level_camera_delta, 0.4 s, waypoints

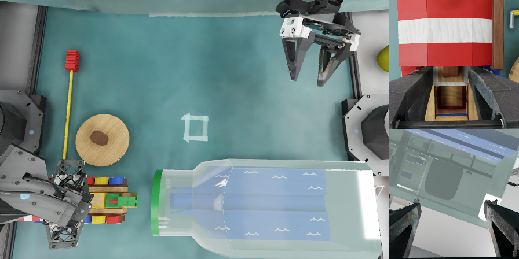R 229 487 212, -19 44 -88, 93 36 -2, 60. L -252 570 -30, -38 92 -1, 0 1 100, 31. Camera 667, 1 98 21, 100 -1 0

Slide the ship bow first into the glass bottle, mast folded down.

R500500500500500500501 L503504499500501501470
